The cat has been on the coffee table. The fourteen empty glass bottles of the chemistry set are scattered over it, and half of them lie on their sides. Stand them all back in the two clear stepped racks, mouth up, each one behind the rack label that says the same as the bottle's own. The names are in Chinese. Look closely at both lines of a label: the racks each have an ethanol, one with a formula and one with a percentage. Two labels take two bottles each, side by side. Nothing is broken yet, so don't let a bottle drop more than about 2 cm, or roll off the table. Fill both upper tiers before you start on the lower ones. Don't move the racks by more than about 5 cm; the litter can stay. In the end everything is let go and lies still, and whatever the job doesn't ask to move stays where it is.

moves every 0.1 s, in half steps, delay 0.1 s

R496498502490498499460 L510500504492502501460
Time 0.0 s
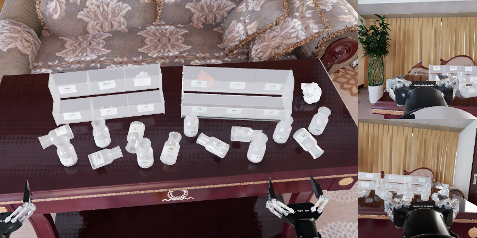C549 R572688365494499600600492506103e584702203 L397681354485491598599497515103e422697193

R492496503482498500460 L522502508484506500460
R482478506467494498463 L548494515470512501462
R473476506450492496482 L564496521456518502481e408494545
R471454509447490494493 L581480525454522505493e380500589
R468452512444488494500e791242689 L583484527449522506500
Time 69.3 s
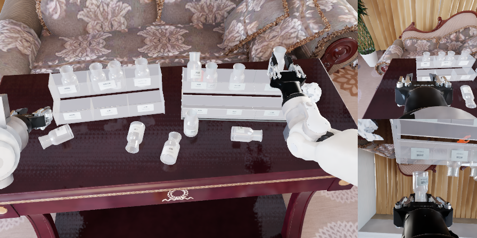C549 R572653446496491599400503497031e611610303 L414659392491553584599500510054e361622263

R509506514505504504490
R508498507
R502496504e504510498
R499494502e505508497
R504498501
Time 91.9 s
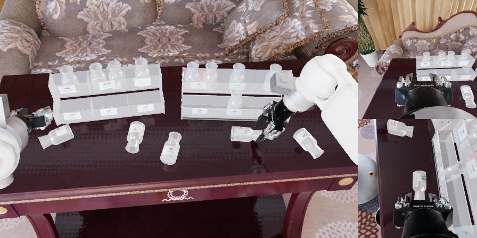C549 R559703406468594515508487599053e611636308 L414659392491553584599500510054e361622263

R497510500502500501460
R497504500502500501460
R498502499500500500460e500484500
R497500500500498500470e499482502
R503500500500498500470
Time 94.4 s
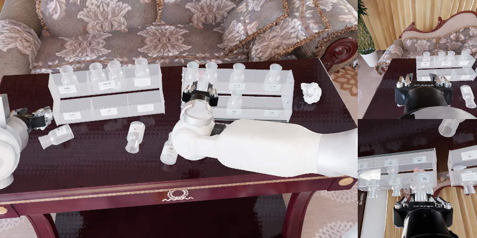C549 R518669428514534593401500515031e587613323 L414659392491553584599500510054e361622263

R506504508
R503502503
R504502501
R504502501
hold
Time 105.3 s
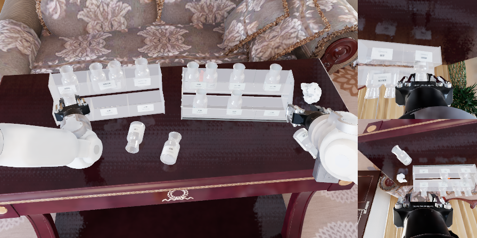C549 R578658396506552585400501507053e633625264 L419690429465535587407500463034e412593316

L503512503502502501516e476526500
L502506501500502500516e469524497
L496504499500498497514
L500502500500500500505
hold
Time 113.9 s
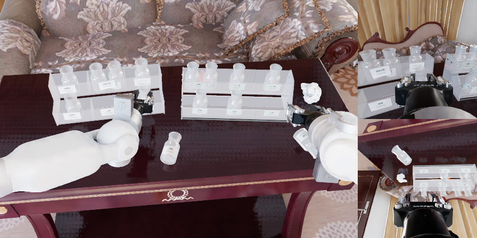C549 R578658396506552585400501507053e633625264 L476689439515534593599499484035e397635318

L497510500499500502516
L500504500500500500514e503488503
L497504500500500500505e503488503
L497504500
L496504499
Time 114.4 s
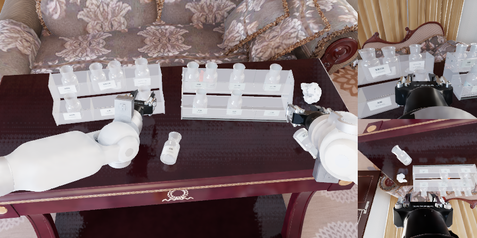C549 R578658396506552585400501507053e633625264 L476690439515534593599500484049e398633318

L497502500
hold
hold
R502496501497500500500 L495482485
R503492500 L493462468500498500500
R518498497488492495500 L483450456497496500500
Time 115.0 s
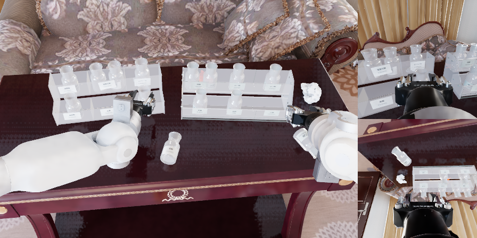C549 R578658396506553584400501507053e633625264 L474687436513535593599500486049e395632316

R532514491475484492500 L476448448494496500500
R542516494476488495500 L441454446494494500500
R537516497481490497500 L419466443493494499500
R531520495484490497500 L402468439490490499500
R532524496485492495500 L403460435492490501500
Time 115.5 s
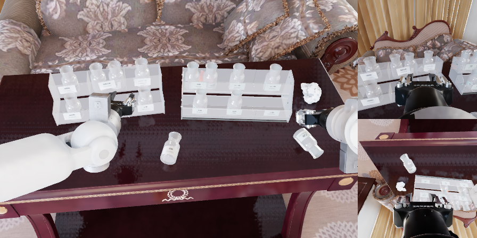C549 R583663394498569573400505492053e631619263 L457677422507541591600500493049e381625303

R546534490478488492500 L403452432493490499505
R561540487472486492500e444346494 L400456432493490499505
R577542485471484491500e436364513 L402454433493490499500
R577548485468482491500 L400456432492488501500e453490401
R571552488467480492500 L403454435492488501500e462496406
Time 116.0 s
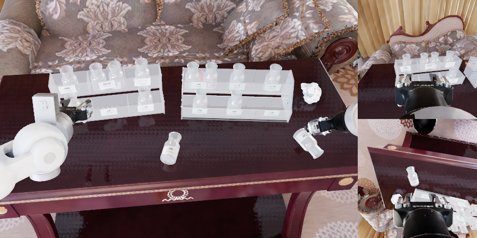C549 R593674390490584552404506471053e621592266 L429666405498548588600500503053e367623280

R563554488467478495500 L406458434492488501500
R549550495474482496500e446466575 L431470448494490500500
R534544503481486497500e443468575 L459478462496494499500
R523532504488492495500 L485490474
R516524506 L493492486
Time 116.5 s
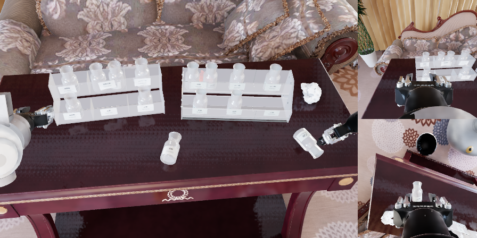C549 R602686388485594532410500455053e609583279 L413659393491553584599500511053e361624264

R506510505e481490518 L501500493
R502502504e482488511
R506500500
R504500501
hold
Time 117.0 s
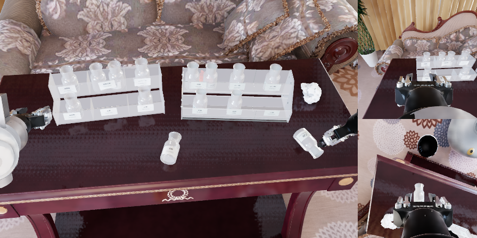C549 R602687389485594531410501455053e607582283 L414659393491553584599500510053e361624263

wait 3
R499516504
R496532507
R491552513
R489564519e483516544
R490562518e479514545
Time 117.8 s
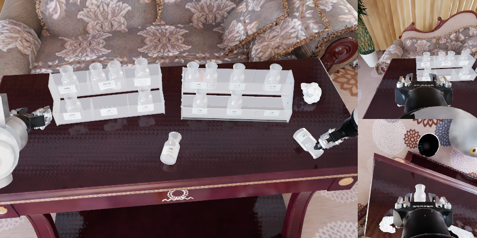C549 R600696392484593532410500455053e606585287 L414659393491553584599500510053e361624263

R497554513
R498536509
R495520506
R498506506500500500460
R497502503500500500460
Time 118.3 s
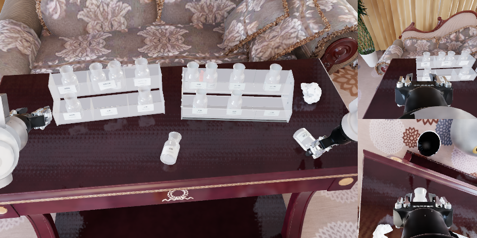C549 R600704394485594531410501456043e604587294 L414659393491553584599500510053e361624263

R497500503500500500460
R497500503500500500470e490494505
R499498502500500500470e492494503
R501498498500500500470
R503500500
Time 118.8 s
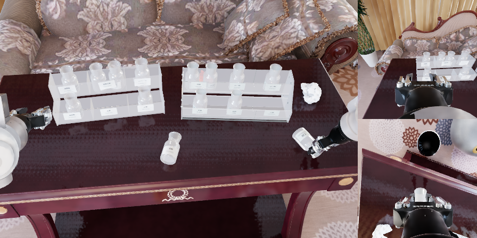C549 R600704394485594531410501456031e603587294 L414659393491553584599500510053e361624263

R499484502
R497468503502502501490
R494448510506526511490
R488442514511548520490
R480452514513556530490
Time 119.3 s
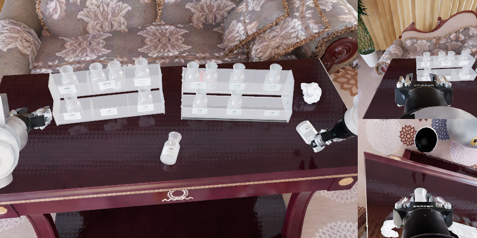C549 R600696396485591538404495474031e606585289 L414659393491553584599500510053e361624263

R471462518514562536490e520492456
R473472519513566540490e520498462
R473476519513566543490
R470478522514566551490
R466474524514566557490
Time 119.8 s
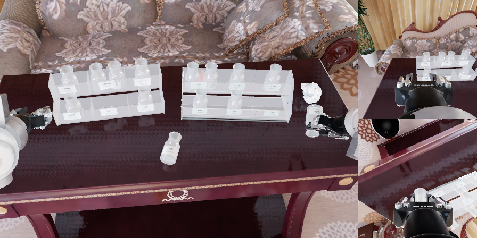C549 R594687403482578560415456531031e614587278 L414659393491553584599500510053e361624263

R465472528511564560490e547550467
R461472527510562564490e548560473
R460470531509560572490
R459474528505556573490
R464472530504554575490
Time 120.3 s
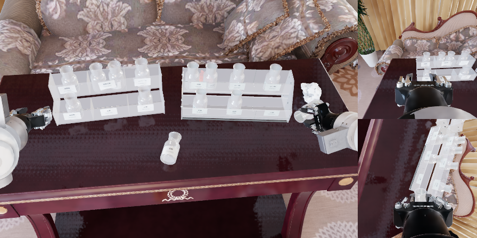C549 R586680411481560578486420558031e623600273 L414659393491553584599500510053e361624263

R461472530504550575490
R465476528501548575490
R465476528498544575490e516558512
R468478528497540577490e514556515
R469478526497540580490
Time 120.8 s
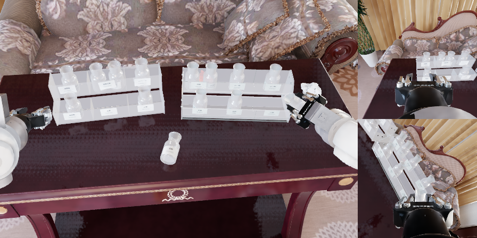C549 R578673419481545587565440546031e627612275 L414659393491553584599500510053e361624263

R474482527497538577490
R474484527497534577490
R479494527497526564490
R488498526498520551490e497528521
R496504520498512527490e498522517
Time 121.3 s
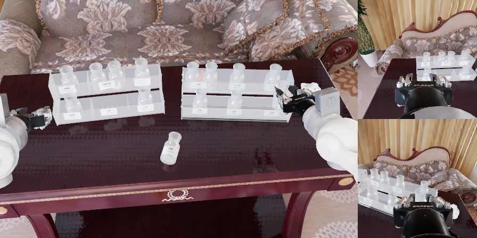C549 R573669426481535592597496522031e628618279 L414659393491553584599500510053e361624263

R498504514499504510490
R499502507
hold
hold
hold
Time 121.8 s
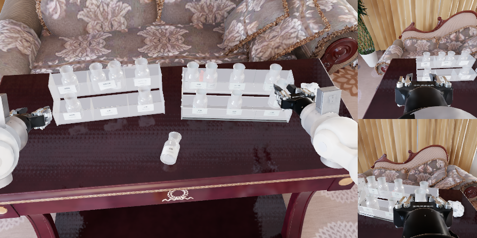C549 R573670427481535592598500520031e627620282 L414659393491553584599500510053e361624263

R498504511
R499504523
R502508531
R504512532
R504522522
R502528513
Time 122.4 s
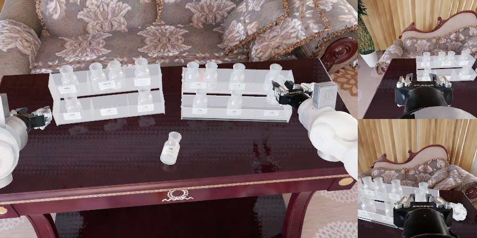C549 R573672434481534592598500520031e625620287 L414659393491553584599500510053e361624263

R502542504
R500556500
R501562498
R500558497e499528510
R501542498e500526506
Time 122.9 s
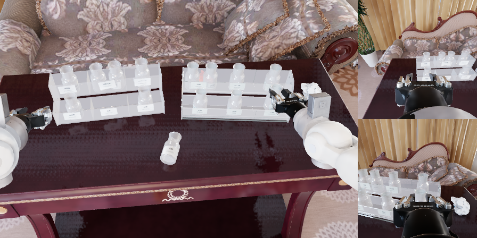C549 R573684434481534592598500521031e623623290 L414659393491553584599500510053e361624263

R501528498
R502512501501502498516
R500508500501500498516
R498504499500500500514
R501506498498500499505
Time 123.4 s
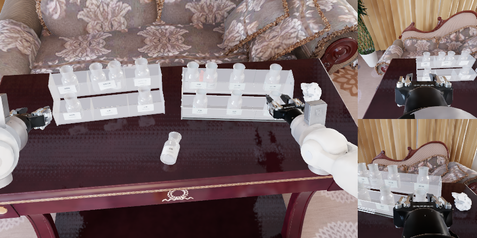C549 R573687434481534592598499520045e623626291 L414659393491553584599500510053e361624263

R500504500
R498504499
R498504499
hold
hold
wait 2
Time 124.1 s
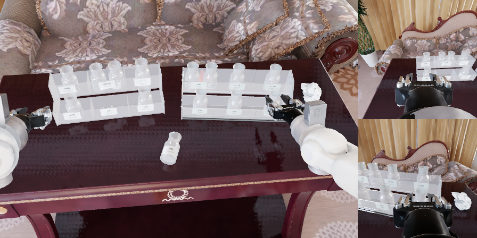C549 R573688434482534592598499520046e624625289 L414659393491553584599500510053e361624263

R503482484500498497500
R505462467500496494500
R493452457501484474500
R474456451500472455500
R434478451499466446500
R403498453502462443500e496488505
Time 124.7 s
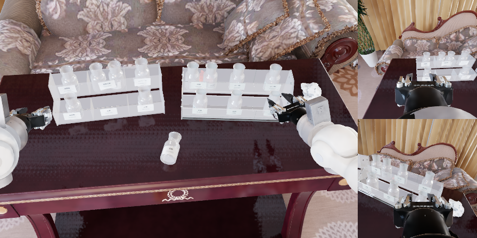C549 R569679424478541588588470536046e626621284 L414659393491553584599500510053e361624263

R384510444501452435500e490484515
R387504441501446432500
R385496440501444429520
R388498440501444429520
R386498439498440429514
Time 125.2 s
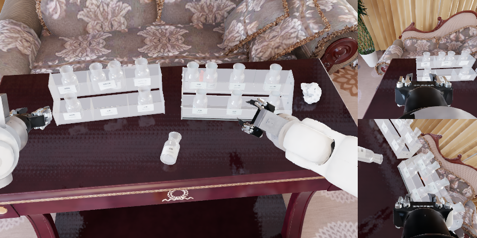C549 R540681409470559575527430566062e619609289 L414659393491553584599500510053e361624263

R391500440495440429500
R397498445494438431500e414412547
R397500445492436432500e400418548
R403496453488436437500
R406494456484432439500
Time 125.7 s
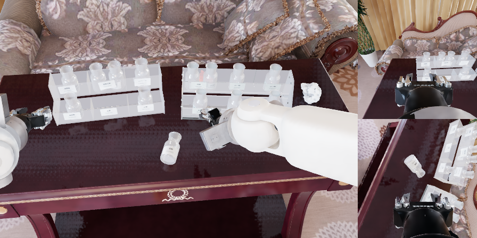C549 R513684393477583552443446562065e597589301 L414659393491553584599500510053e361624263

R421496469485432444500
R427500474482432447500
R450508488485448463500e422506544
R463512500488462477500e453526542
R485516503491482489500
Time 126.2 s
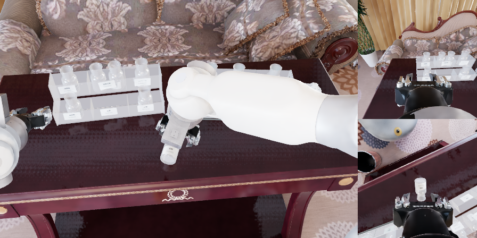C549 R499685386493595530404485524065e572580311 L414659393491553584599500510053e361624263

R489510504
R497506503
R497504500
hold
hold
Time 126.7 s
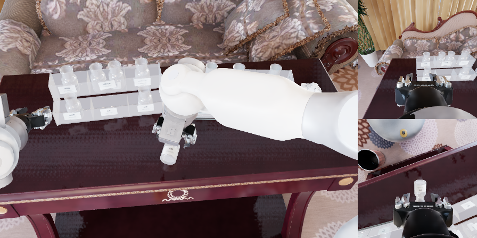C549 R497687387493596528403487522065e570584314 L414659393491553584599500510053e361624263

hold
R496516505
R493530508
R495552512
R496566517e501550535
R498566514e505556536
R494556510
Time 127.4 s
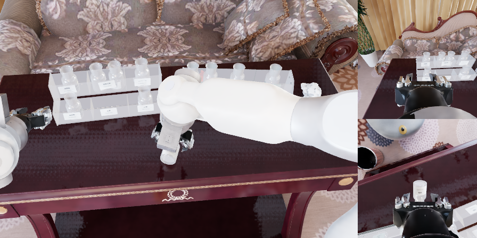C549 R496699390494596528403487522065e569590319 L414659393491553584599500510053e361624263

R495532509
R498520506
R502510504501500498460e511520509
R502506501501500498460e515520507
R497502497500500503460
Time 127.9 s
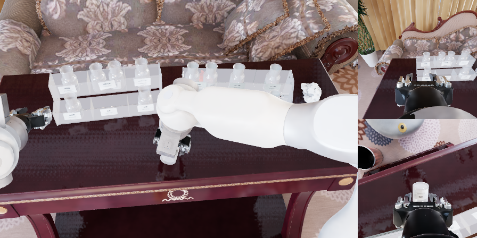C549 R496704392494596529403487522045e569596323 L414659393491553584599500510053e361624263

R497500497499500502460
R500500497500500500460
R498500499500500500460
R498486499500502500490
R498472499500504500490
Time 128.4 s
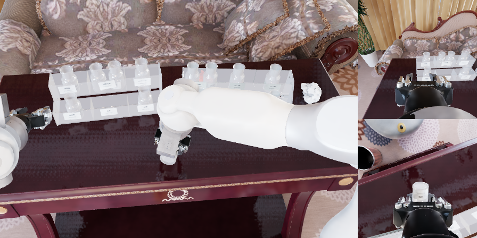C549 R496704391494596528403487522045e569597323 L414659393491553584599500510053e361624263

R497464503500530500490
R495466506499554502490e478506510
R491476508500562500490e470518516
R489490506502566501490
R489514504502538501490
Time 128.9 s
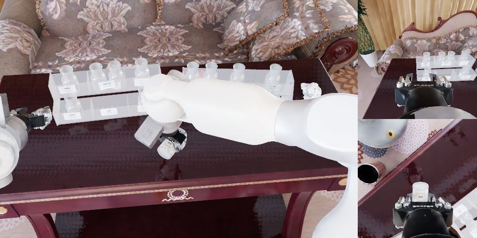C549 R495698392507596528424487563045e565598325 L414659393491553584599500510053e361624263

R496530505502512501490
R503532503e507532514
R503524500e508530512
R498514499
R500506500
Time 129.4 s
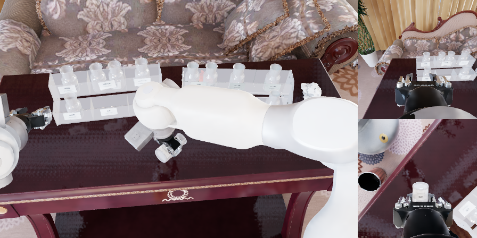C549 R495704392508596528427487567045e563602327 L414659393491553584599500510053e361624263

R500502500500500500522
R502502501500500500522
R502502501500500500519
R502500501500500500507e505510504
Re506510502
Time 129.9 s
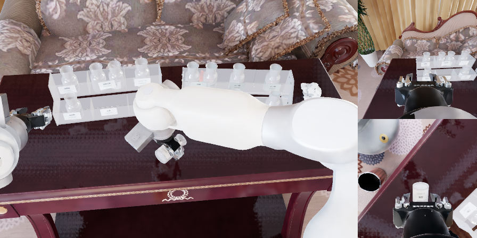C549 R495704392508596528427487567065e563603327 L414659393491553584599500510053e361624263

hold
hold
hold
R500474497
R498448493
R500430497491498511500
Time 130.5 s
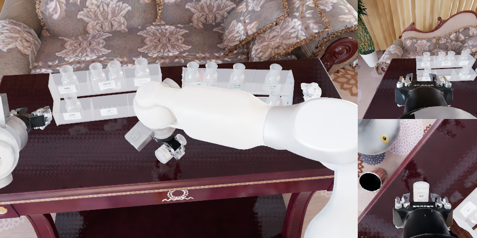C549 R495700392509596528427487568065e565603327 L414659393491553584599500510053e361624263

R507428501480494520500
R532438530479498524491
R544452544478498526491
R547462543472498526493
R544462541472498526500
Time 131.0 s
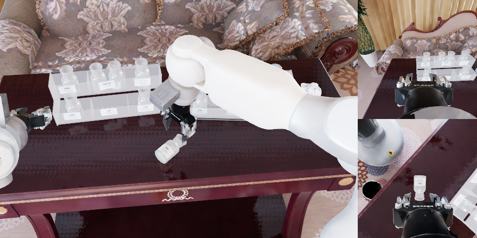C549 R501686395487599505426488566058e572604325 L414659393491553584599500510053e361624263

R526482534483500520500e493514508
R514504523490502512500e488504505
R506518508495500503500
R502518504
R500512500
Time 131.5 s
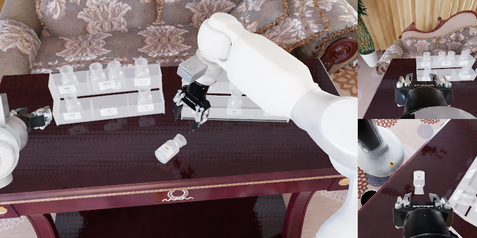C549 R504685400476597495427486567057e572607327 L414659393491553584599500510053e361624263

R501506498e496494499
R501504498e496492499
hold
hold
hold
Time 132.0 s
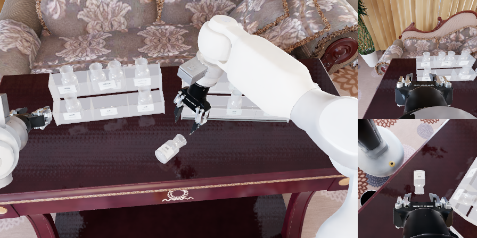C549 R505686399477597495427486567057e571608327 L414659393491553584599500510053e361624263

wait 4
R496516499499498502500
R491532498
R487554494
R484566491
R485566490e488514508
R488560492e486512507
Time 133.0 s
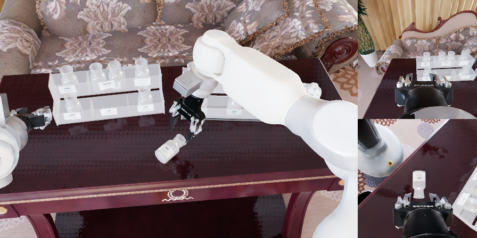C549 R501698398476597494427485567057e571611328 L414659393491553584599500510053e361624263

R495538496
R498524496
R500510500500500500460
R501508498500500500460
R501504498500500500460
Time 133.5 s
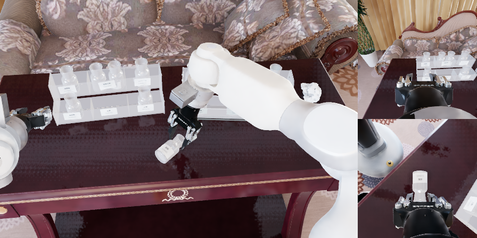C549 R499703398476597494426486566034e569612329 L414659393491553584599500510053e361624263

R501504498498500499467
R503504500498500499467
R503504500500500500467
hold
hold
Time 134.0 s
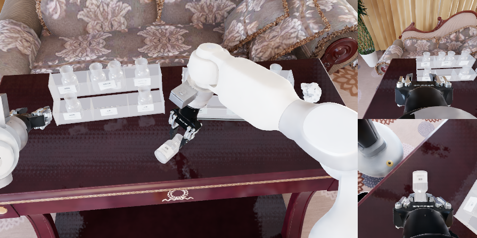C549 R499703398476597494426485566034e569612329 L414659393491553584599500510053e361624263

hold
R500488500
R499472502
R481446513516492503490
R463424524533482510490
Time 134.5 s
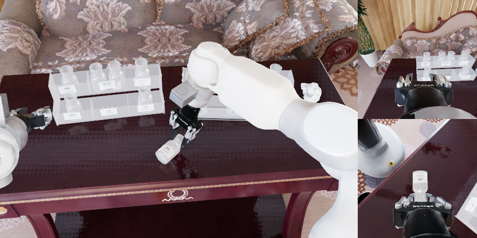C549 R499700399477597497425484564034e570610328 L414659393491553584599500510053e361624263

R433422529553468512490
R412432535569460509490
R397440527573456505490
R399446528575460499490e505484491
R396448532576464492490e482492503
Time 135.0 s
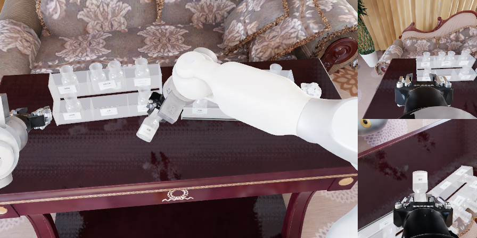C549 R480684412466582546412455515034e572600324 L414659393491553584599500510053e361624263

R387446529574466488490
R390448529577472482490
R399450534579478476490e418504521
R410462533575484472490e408520524
R422472533569490472490
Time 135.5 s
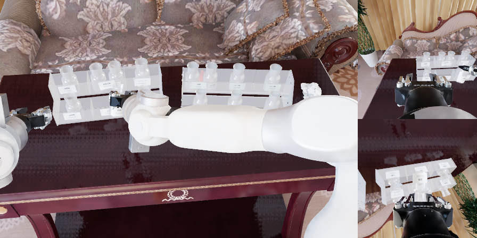C549 R454670422463540584407481468034e558600327 L414659393491553584599500510053e361624263

R451484529550496479490
R475492526532500488490e463540515
R492494525517502493490e503548518
R494502516
R496490510
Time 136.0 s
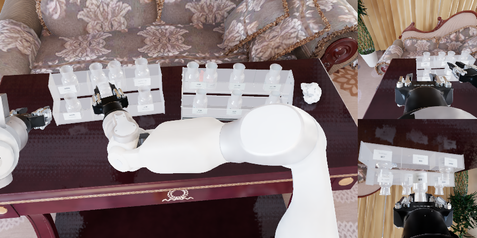C549 R446670427465522591407502464034e546608331 L414659393491553584599500510053e361624263

R498488506e509508502
R496490502e509508502
R499490502
R500488503
R500488503
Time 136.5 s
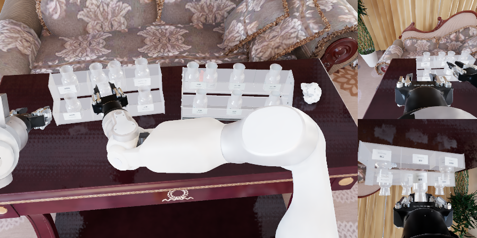C549 R446670428465521591407501464034e547609331 L414659393491553584599500510053e361624263

R499490502
R497494500
hold
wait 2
R498500509
R497502519
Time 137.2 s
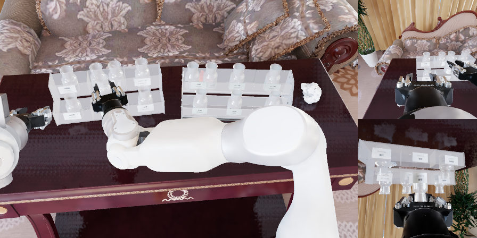C549 R446668429465521591407501464034e547611332 L414659393491553584599500510053e361624263

R495512524e509542514
R493520526e511556515
R501532520
R501532511
R499546504
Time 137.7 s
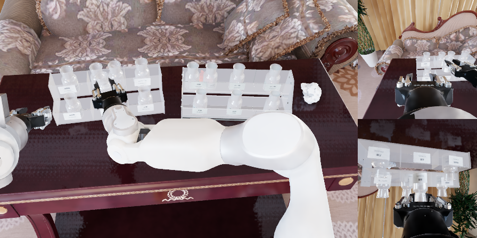C549 R445673434465521591407501464034e548620334 L414659393491553584599500510053e361624263

R498562499e509566511
R501568498e515576510
R506568500
R503546500
R500532500
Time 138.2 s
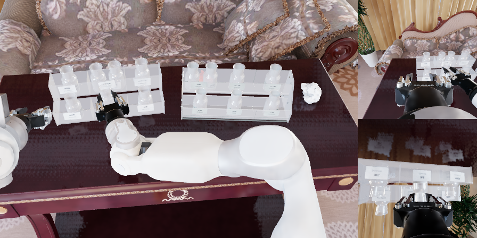C549 R445686434465521591407501464034e548631335 L414659393491553584599500510053e361624263

R498520499499500502517e511538502
R498512499499500502517e516540500
R503510500496500502514
R501506498498500499505
R501504498
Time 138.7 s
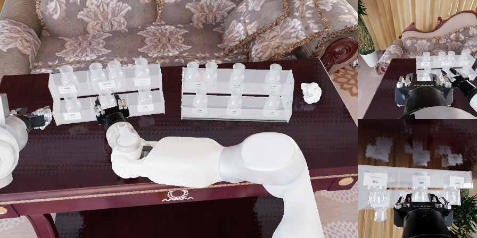C549 R445688434465521591407501464048e549636335 L414659393491553584599500510053e361624263

R500504497
R498504499
R498504499
R500504497
hold
R507486485
R513468469
